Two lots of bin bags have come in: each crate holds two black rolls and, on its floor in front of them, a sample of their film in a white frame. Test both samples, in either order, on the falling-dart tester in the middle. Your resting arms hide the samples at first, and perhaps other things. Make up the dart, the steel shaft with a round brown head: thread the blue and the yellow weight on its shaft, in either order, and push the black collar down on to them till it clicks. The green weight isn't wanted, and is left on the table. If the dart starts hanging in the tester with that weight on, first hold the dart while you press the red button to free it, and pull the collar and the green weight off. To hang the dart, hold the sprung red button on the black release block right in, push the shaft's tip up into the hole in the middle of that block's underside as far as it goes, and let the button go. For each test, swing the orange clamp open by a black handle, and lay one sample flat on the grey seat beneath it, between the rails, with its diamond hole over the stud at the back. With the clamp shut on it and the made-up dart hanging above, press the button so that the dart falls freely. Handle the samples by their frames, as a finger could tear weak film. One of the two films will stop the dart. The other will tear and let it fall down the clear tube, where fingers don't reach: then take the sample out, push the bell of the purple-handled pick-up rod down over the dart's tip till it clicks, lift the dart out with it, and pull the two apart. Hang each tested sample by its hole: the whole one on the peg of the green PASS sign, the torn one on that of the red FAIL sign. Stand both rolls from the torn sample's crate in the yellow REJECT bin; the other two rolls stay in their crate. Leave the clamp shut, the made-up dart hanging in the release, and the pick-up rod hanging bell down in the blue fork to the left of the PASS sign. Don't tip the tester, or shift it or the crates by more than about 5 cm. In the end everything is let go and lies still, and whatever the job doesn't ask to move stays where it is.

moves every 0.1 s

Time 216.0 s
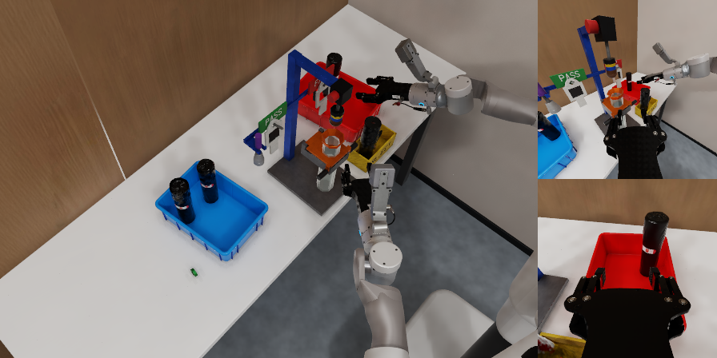C556 R564758498424543549445500416055e687718434 L553738419493517598600500507044e552722273

R492506524501503501500e480506499
R490507526501504501500e476507499
R492508525499504500500
R493504521500503500500
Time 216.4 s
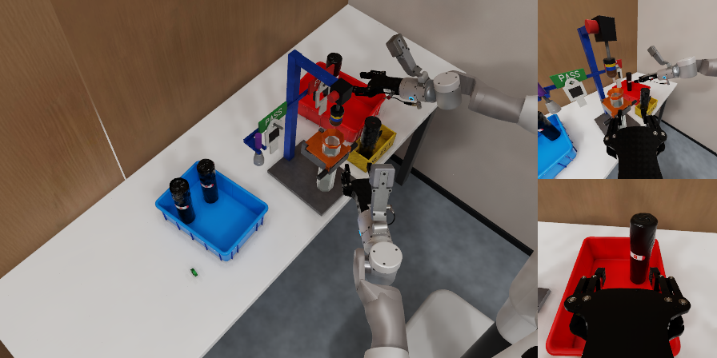C556 R560761507427543553442500419055e679720434 L553738419493517598600500507044e552722273

R494503518
R495503514500502501500
R497502512
R497502509
